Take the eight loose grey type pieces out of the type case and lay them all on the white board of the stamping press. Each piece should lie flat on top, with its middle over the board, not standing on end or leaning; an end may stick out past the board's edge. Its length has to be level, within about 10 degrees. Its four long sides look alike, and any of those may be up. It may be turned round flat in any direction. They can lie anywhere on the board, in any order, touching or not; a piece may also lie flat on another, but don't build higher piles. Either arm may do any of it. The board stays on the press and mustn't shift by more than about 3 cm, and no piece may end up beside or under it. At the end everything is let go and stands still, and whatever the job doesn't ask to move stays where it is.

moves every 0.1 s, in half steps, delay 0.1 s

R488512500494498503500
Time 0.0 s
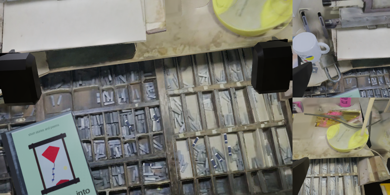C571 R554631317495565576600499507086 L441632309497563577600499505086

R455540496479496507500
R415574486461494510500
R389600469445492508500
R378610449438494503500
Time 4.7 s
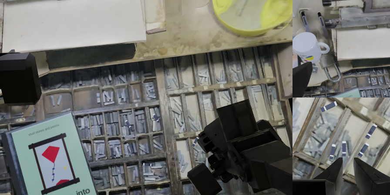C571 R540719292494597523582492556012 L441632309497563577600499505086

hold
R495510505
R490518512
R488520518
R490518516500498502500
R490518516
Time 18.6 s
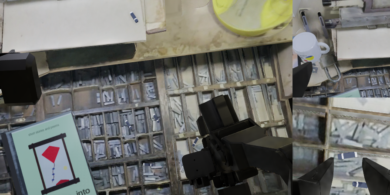C571 R538727293499600509477491597031 L441632309497563577600499505086

R500510500
R500508500
hold
hold
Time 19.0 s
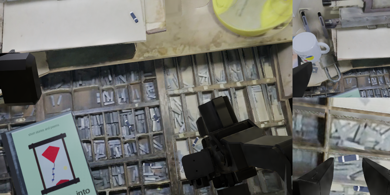C571 R538728293499600509477491597031 L441632309497563577600499505086

R500500500500498500483
R500500500500498500483
R500500500500500500494
R500500500500500500495
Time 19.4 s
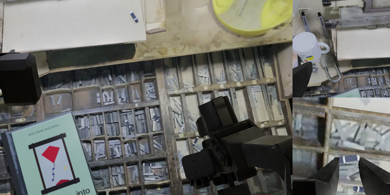C571 R538728293499600509476491597019 L441632309497563577600499505086

R500500500500500500495
R500500500500500500495
R500492498500500500505
R500484498
R500476498
R500472498
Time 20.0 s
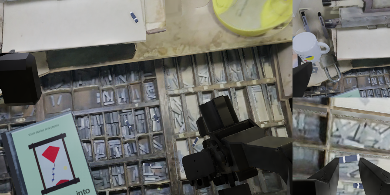C571 R538726292499600509476491597019 L441632309497563577600499505086

R500474498
R500484500
R500494500
hold
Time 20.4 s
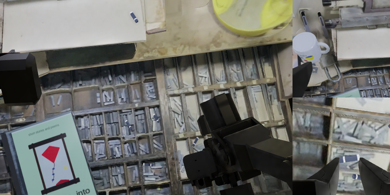C571 R538723292499600509476491597019 L441632309497563577600499505086

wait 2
R495494511502500502500
R480476533508498503500
R458452563515496506500
R439426583521492509500
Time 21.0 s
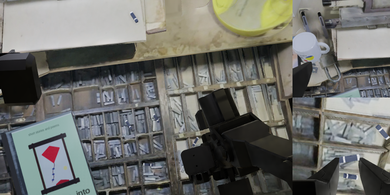C571 R536721295498599511476489596019 L441632309497563577600499505086

R425402598526492512500
R415378599530492514500
R410360592531490516500
R410348576531490516500
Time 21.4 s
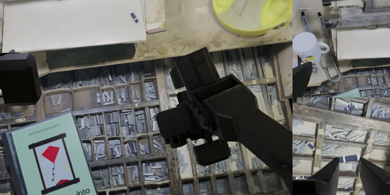C571 R519700316488595530472468590019 L441632309497563577600499505086

R415344559529490516500
R427352541525492517500
R441370527520492515500
R460400514516494510500
